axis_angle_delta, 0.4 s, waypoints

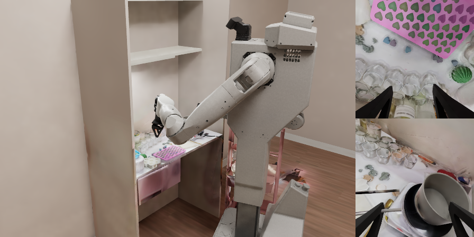R 439 -256 137, 91 0 -41, 13 -95 29, 89. L 580 -2 119, 13 0 -99, -16 99 -2, 54. Camera -230 1677 897, 35 -87 -34, -93 -38 0

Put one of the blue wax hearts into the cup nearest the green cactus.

right position: 0.0 0.0 0.0
left position: -0.8 -1.3 -7.6; rotation: 0.07 0.38 -0.92 18.5; gripper: 2.5
